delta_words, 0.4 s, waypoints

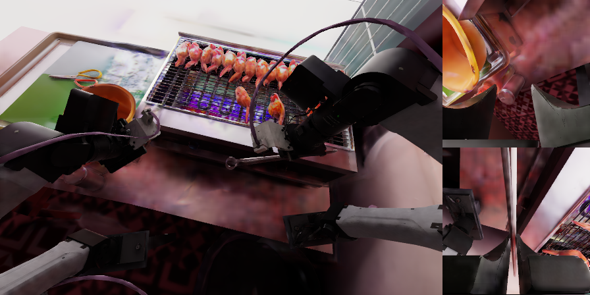R 211 393 170, -17 99 -4, -15 1 99, 8. L -273 456 198, -2 88 47, 55 40 -73, 52. Camera 702, 5 90 43, 100 -5 0

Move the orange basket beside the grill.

R right 0 tipaway 0 close 8 L left 33 up 8 away 38 cw 2 tipleft 1 open 1
